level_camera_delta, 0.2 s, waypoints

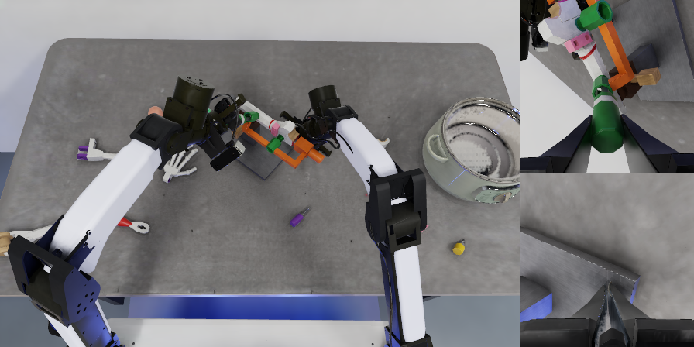R 97 904 525, -44 86 25, 75 51 -43, 0. L -46 693 451, 43 71 56, -73 64 -25, 22. Camera 928, 2 90 43, 100 -2 0

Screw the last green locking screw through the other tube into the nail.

R503499498498500498500 L498496498501501501478
